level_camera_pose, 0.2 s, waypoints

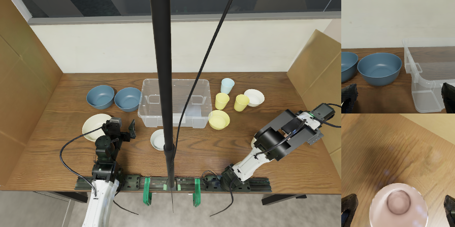R 623 763 413, 50 81 30, 51 0 -86, 93. L -236 695 435, 14 8 99, 99 -4 -14, 93. Camera 882, -2 83 56, 100 2 0
R656691353550581530551500414093 L441674359514508599599496486093

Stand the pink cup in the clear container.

R653699352548583529551500414093
